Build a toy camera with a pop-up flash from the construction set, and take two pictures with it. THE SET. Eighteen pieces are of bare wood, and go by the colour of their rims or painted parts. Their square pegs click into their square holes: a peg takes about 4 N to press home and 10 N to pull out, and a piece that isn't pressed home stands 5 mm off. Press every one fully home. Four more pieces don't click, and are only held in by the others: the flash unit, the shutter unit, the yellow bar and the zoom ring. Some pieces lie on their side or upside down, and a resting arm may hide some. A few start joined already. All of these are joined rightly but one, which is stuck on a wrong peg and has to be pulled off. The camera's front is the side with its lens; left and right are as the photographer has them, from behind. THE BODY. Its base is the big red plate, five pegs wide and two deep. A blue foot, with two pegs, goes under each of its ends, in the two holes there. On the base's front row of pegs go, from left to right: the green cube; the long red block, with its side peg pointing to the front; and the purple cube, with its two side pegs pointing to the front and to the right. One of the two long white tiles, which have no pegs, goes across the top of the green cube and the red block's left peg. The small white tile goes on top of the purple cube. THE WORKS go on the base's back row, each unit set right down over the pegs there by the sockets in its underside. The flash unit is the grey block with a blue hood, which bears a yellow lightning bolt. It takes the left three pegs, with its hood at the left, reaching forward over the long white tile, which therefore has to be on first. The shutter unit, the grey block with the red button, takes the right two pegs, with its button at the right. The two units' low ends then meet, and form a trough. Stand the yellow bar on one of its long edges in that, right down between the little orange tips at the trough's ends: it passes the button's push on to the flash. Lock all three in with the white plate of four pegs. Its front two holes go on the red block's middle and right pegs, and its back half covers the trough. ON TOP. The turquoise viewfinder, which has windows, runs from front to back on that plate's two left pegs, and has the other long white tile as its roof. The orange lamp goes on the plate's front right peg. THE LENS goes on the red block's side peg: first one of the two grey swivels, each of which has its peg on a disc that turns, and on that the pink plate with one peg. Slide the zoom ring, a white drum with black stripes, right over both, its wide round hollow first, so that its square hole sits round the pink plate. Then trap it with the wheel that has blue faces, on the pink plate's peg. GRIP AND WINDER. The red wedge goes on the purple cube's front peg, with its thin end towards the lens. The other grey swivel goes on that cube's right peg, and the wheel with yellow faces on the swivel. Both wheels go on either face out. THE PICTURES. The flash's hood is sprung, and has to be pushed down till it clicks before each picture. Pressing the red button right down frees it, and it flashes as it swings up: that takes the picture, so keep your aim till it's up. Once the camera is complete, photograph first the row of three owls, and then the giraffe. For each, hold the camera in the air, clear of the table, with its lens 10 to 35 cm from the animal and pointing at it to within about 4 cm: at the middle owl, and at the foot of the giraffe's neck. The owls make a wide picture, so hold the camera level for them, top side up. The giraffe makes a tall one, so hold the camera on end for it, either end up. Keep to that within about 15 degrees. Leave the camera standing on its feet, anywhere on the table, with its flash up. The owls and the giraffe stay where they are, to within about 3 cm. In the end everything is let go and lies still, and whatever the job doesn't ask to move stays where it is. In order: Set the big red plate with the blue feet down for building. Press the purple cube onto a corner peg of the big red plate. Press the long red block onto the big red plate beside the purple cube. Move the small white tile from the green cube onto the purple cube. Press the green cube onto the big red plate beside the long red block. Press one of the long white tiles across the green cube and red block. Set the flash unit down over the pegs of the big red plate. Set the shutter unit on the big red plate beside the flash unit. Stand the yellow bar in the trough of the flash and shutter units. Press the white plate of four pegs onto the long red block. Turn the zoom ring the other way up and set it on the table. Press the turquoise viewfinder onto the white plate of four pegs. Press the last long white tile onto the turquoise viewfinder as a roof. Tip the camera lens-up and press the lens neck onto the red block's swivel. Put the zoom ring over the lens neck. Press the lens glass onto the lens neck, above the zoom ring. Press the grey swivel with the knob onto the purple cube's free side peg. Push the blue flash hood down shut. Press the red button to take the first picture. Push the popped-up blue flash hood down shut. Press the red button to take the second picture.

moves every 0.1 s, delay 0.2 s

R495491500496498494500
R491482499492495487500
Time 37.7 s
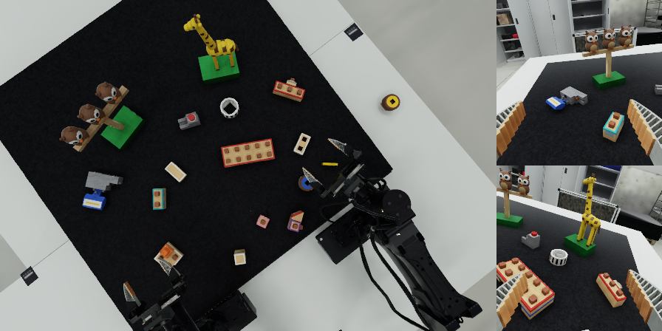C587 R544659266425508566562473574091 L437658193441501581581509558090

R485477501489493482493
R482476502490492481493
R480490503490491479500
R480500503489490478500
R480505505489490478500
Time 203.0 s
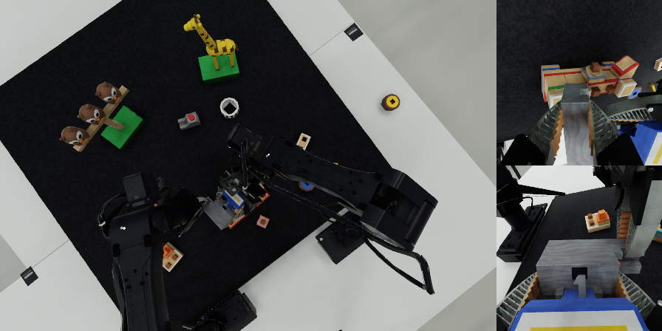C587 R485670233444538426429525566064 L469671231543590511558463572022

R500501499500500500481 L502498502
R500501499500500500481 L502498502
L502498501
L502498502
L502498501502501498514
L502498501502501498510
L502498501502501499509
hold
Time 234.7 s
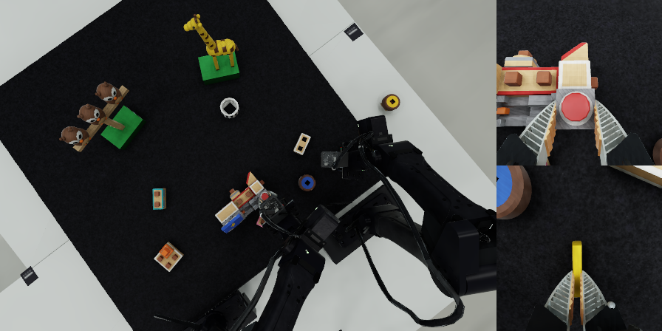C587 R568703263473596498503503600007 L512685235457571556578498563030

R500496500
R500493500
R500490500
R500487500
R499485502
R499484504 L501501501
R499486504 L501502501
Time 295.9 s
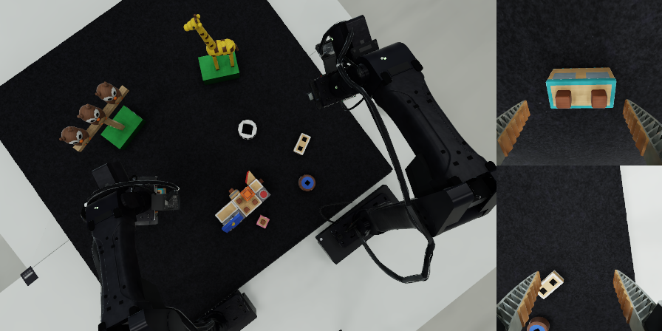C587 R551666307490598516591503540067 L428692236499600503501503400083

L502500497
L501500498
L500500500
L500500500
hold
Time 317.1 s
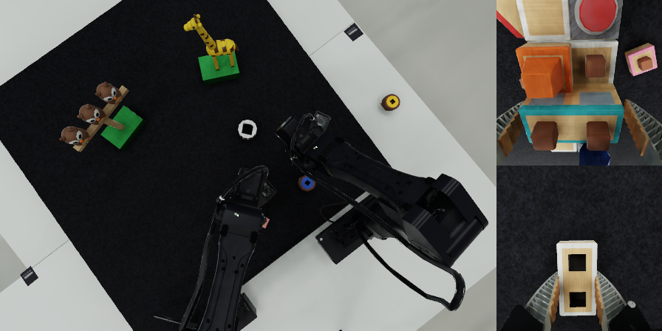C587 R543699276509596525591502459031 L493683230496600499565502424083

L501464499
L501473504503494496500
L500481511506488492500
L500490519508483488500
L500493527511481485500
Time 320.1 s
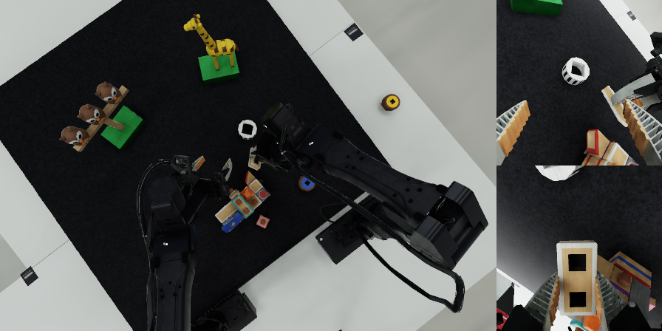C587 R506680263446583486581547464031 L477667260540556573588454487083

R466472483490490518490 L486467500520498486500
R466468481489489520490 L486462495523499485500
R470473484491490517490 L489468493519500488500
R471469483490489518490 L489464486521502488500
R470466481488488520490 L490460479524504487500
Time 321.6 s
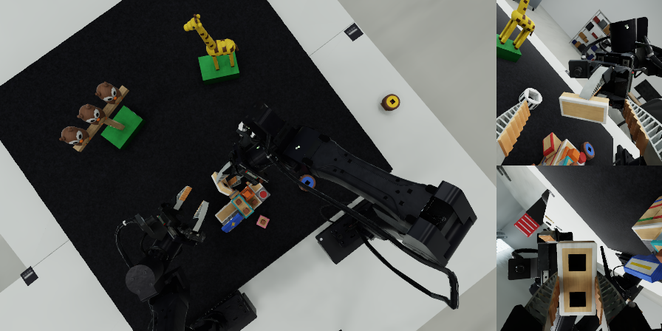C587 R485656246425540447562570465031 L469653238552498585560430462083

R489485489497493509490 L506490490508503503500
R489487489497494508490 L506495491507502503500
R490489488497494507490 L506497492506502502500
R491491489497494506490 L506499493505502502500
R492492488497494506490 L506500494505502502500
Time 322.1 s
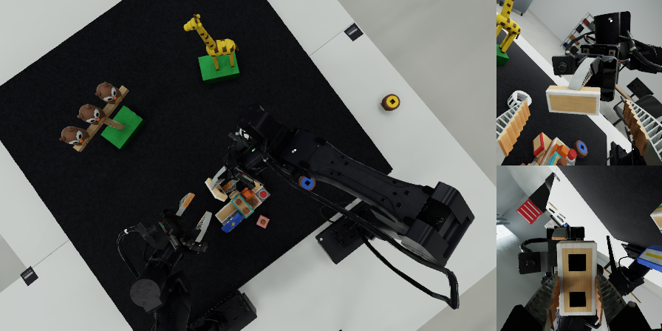C587 R483653243425533442559573466031 L471650234555493583559433455083

R493494490497495505490 L505502495504501502500
R494495492498495505490 L503502497503501502500
R496497494498496504490 L503501498503501501500
R497498495498496503490 L502501499
R498499495498496503490 L502501499
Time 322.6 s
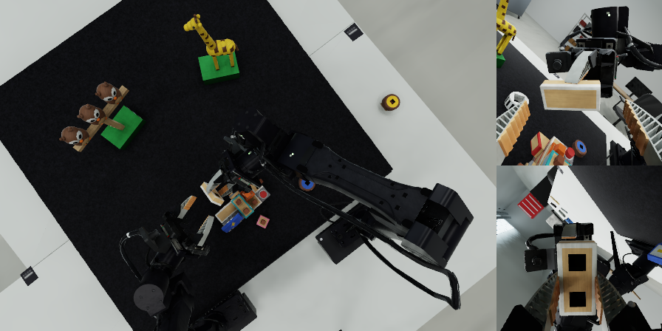C587 R481651241425530440557574466031 L472650232556491583559435453083

R498499495498496503490 L502502499
R498500496499496503490 L502501499
R498501497499497502490
hold
hold
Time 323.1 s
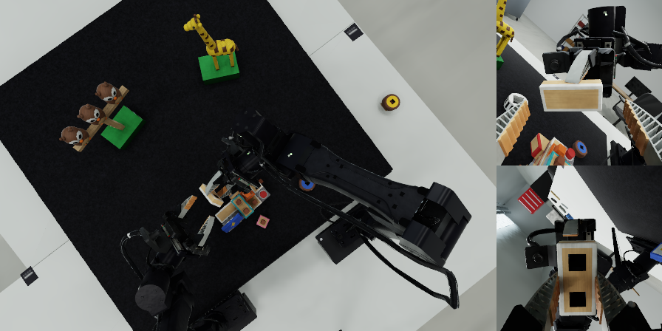C587 R481650240426527438557575466031 L472650232556489582559436451083

hold
hold
hold
L503505504496500501500
L505508508494499502500
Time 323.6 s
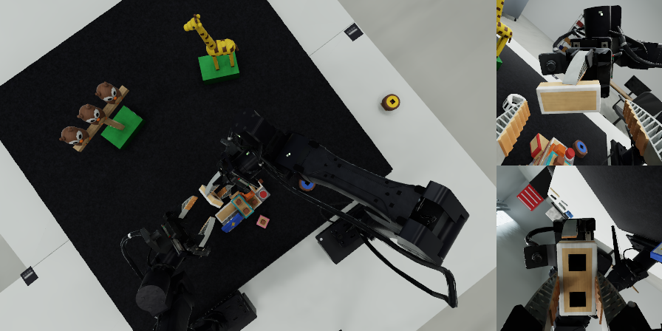C587 R480650240427526437556575466031 L473650232557489582559437450083

L504507508495499503500
L499501507498498503500
L495497506500497503500
L498494509502497503500
L500491511503497503500
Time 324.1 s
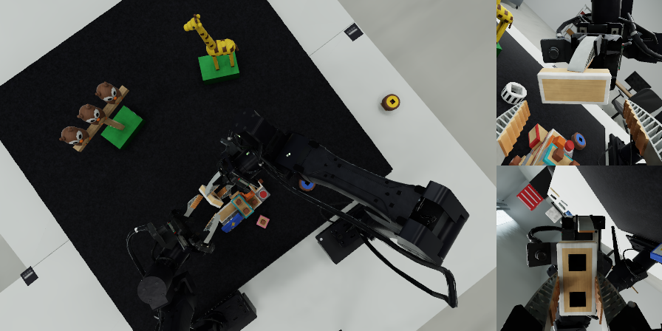C587 R480650240427526437556576466031 L475654233558495581558433454083

L502490512504498503500
L500490512503497502500
L500492512503497502500
L500493513502497502500
L499494512502497502500
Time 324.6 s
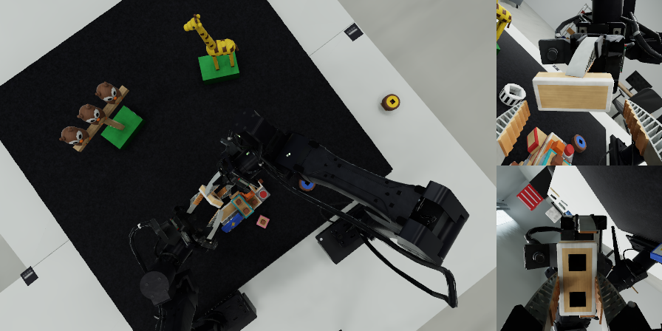C587 R480650240427526437556576466031 L477654235558495581558433454083

L497495510502497502500
L496496508502497502500
L495496507502497502500
L495496506502498502500
L496496506502498502500
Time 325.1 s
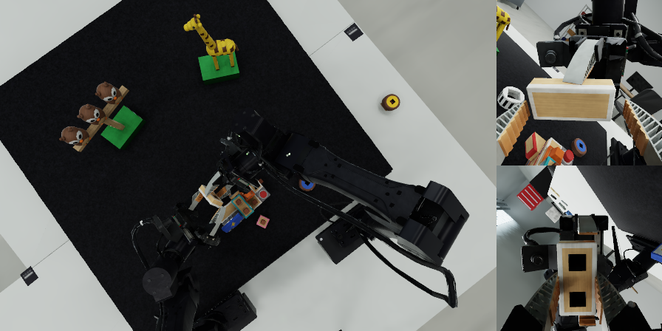C587 R480650240427526437556576467031 L478653237558495581559434454083

L496496506502498502500
L496496504
L498498503
hold
hold
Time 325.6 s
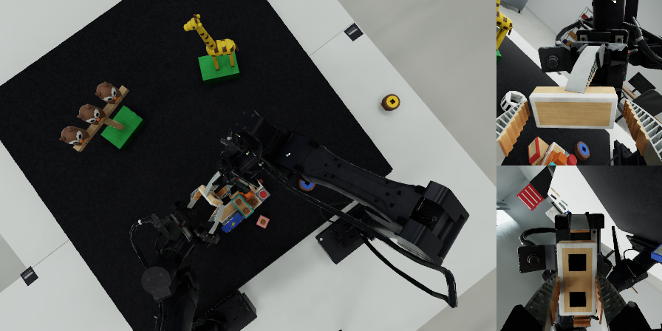C587 R480650240427526437556576467031 L477652238557495582561435454083

hold
hold
hold
L500499499500500500460
L500499499500500500460
L500499499500500500477
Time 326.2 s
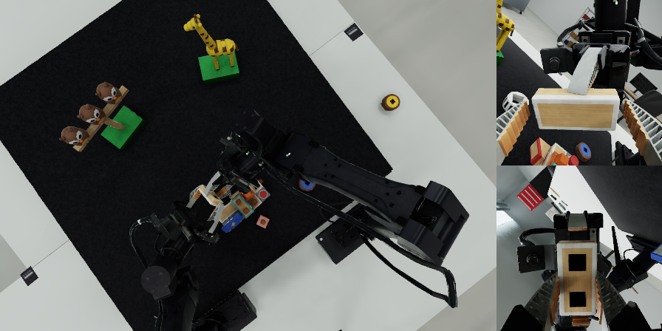C587 R480650240427526437556576467031 L477652238556495583561435454074

L500499499500500500479
L500499499500500500479
L500499499500500500479
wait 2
R500500500500500500514
R500500500500500500511
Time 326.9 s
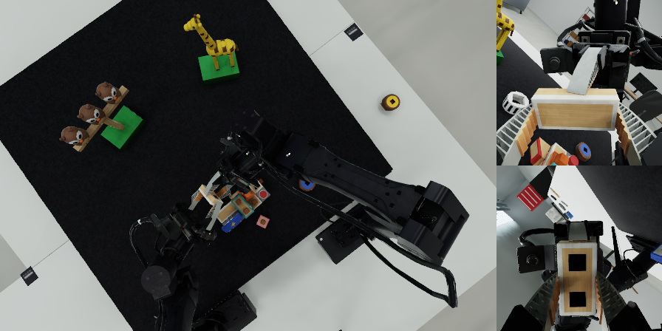C587 R480650240427526437556576467031 L477652238556495583561435454063

R500500500500500500509
hold
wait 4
R507497506 L497501497
R513495512 L493502493
R519499523507503499500 L495503494
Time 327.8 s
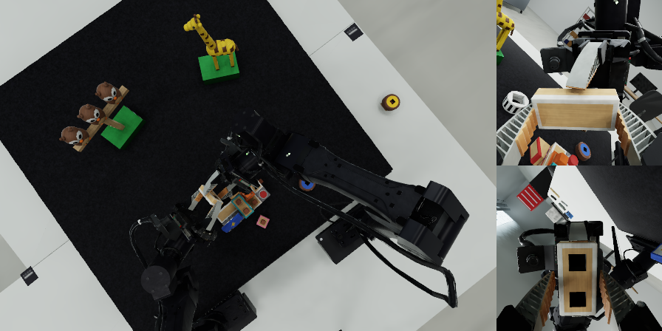C587 R480650240427527437556576467041 L477652238556495583561435455063

R524505532513505498500 L496503495
R521506525513504498500 L500503496
R519509520515504497500 L495507511496499501490
R519509518516504497500 L489512525493497503490
R519509519518504497500 L485515537491495505490
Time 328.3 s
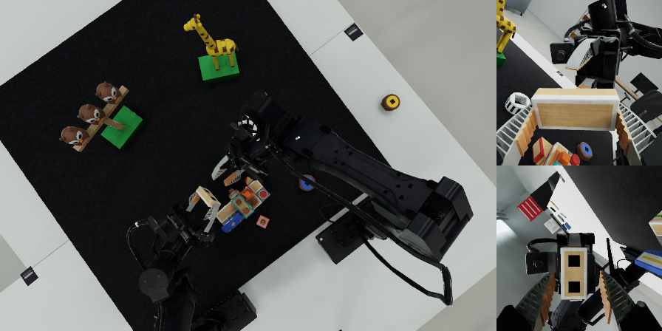C587 R486651250424534444556577471041 L476652238556495583562436454063

R521507522520504496500 L488521544488494508490
R523507524522503496500 L493529545484494510490
R521507521521502495500 L498531541483495510490
R526509522523502493500 L502534539480495513490
R530511525525501491500 L505538536478496516490
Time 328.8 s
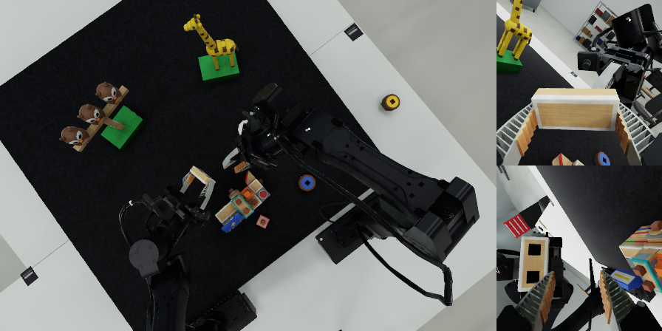C587 R491656257425548455560579484041 L472652251552504585569440460063

R535512527526501489500 L510538531477498519490
R537513528527499488500 L512540524477499521490
R540513526527498486500 L514542514476501521490
R542513525527496485500 L515542507476502522490
R544511524526495483500 L515538499476504522490
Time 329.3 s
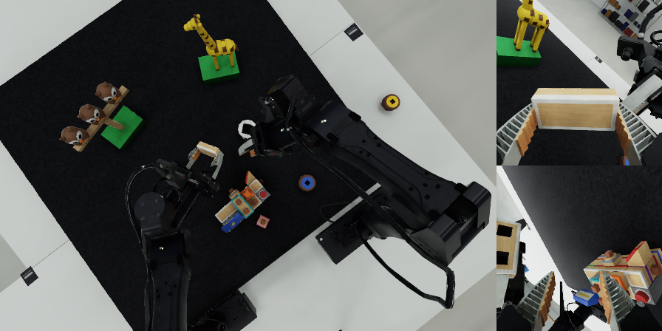C587 R502661267431567472568573504041 L477655266547530583582450472063

R546510522525494482500 L515535495477506523490
R549509521523493481500 L514532489478507522490
R551507520522492480500 L514531485478509522490
R553506518521492479500 L513529479478510522490
R553504516520491478500 L513526477479511522490
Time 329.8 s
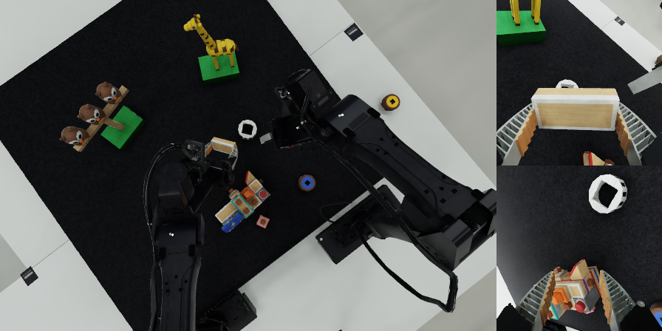C587 R516666276447584491580553528041 L484659268540557572591468474063

R555502514518490477500 L511524472480512521490
R557502512516489475500 L510522470480513521490
R558501510514489474500 L508520468480514521490
R559498508513488474500 L508518467480514521490
R544496504509491481500 L506516463480515520490
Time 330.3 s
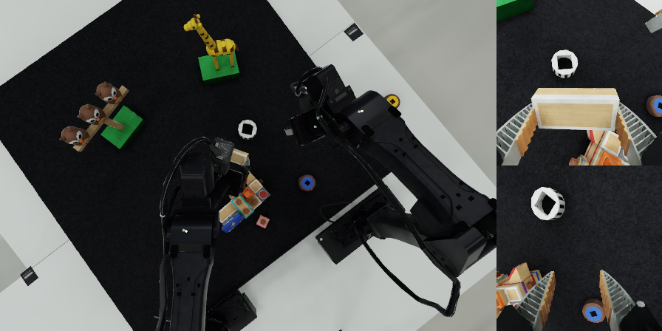C587 R533667283469595507586524546041 L490660261532577555593486465063

R529496501506494487500 L505515461479515520490
R517498498503497493500 L502513459479516520490
R511498497501499495500 L501511458479517519490
R509498497501500497500 L499510456479517519490
R508498497 L498509455479517519490
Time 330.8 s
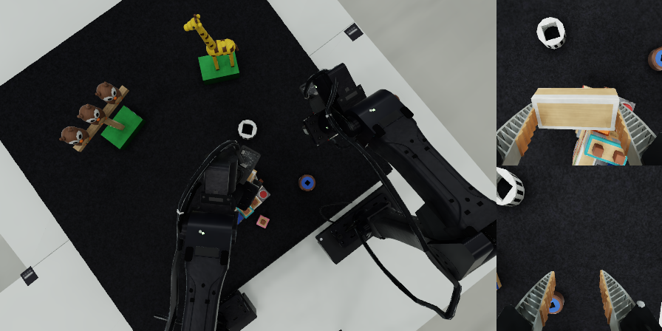C587 R543667286485598513583505555041 L494658252521591537586501449063

R507498497 L496508454479518518490
R504499497 L495508453478518518490
R503502497 L492512455478515516490
R502504498 L492516457479513514490
R502504498 L492516467483509510490
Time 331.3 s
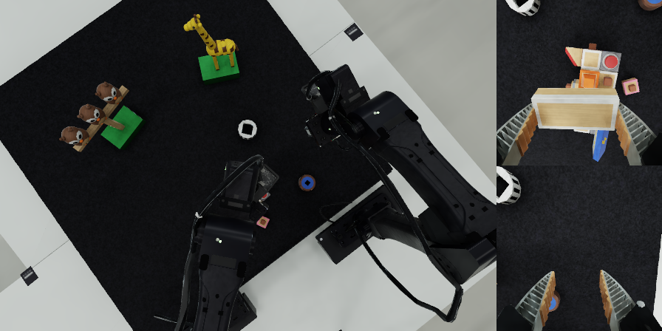C587 R545665285487598515583503556041 L495656240508598519573507432063

R501503499 L494514477486505507490
L495512483489503504490
L497512487491502503490
L498511488491501503490
L498518489492501503490
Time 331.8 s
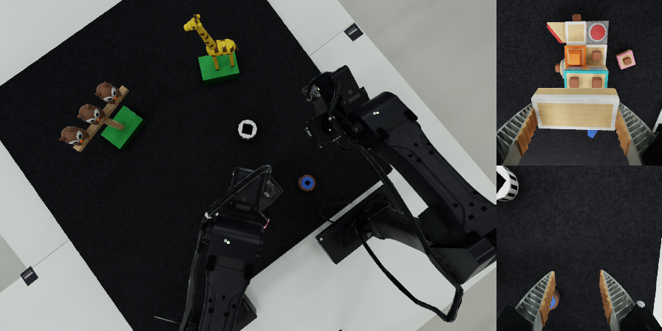C587 R546666285487598514583503555041 L494657233501600509566506425063

L498522490492500502490
L499522493495500501490
L501516499
L502512503
L503510505
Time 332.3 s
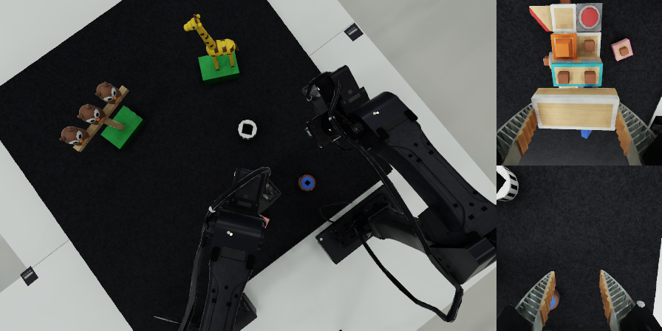C587 R546666285487598514583503555041 L494663230499600501565502424063

L504510505
L504511504
L504512503
L503510503
L503508502
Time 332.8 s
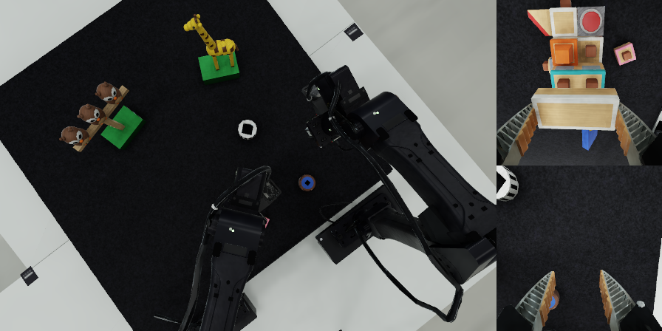C587 R546666285487598514583503555041 L494666231499600503565503424063

L502506501
L502505500
L501505500
L501504500
L501504500
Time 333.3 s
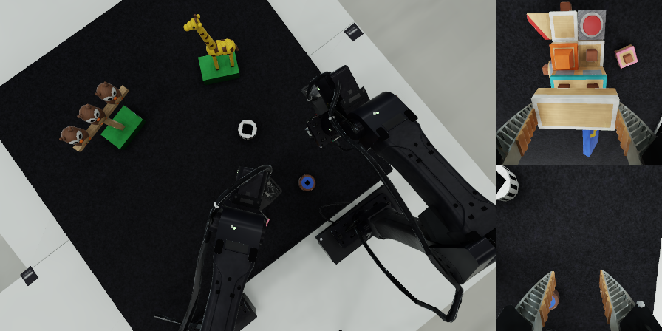C587 R546666285487598514583503555041 L495667232499600503565503424063

L501503499
hold
hold
hold
hold
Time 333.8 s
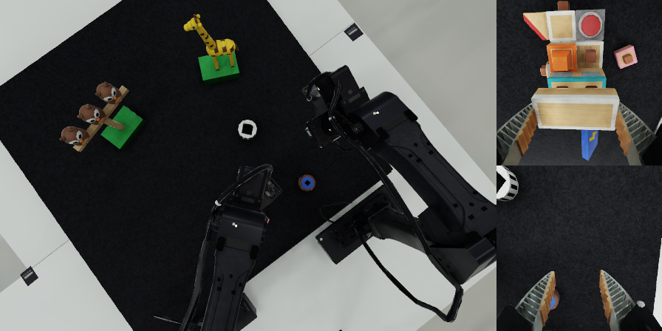C587 R546666285487598514583503555041 L495668231499600502565502424063

L499503500501500501490
L498505499501501502490
L497507498502501503490
L497504499503501503490
L497503500504500502490
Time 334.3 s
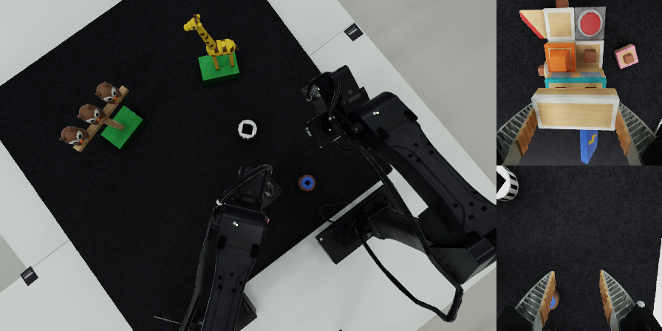C587 R546666285487598514583503555041 L495670231498600501565502424063

L497500501504500501490
L498497502504500500490
L498497501503500500490
L498497500
L499497500
